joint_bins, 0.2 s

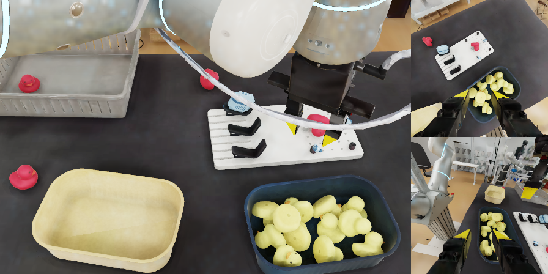R joints -9 2 19 131 8 38 -93, 405 -262 180, -3 77 -64, 99 13 10, 38. L joints -43 -58 14 81 28 27 -18, 523 -118 216, 14 -8 -99, -51 -86 0, 41. Camera 101 35 683, 67 0 -75, -1 -100 -1

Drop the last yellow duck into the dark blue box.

128 127 128 128 128 128 128 116 128 128 128 128 128 128 128 125
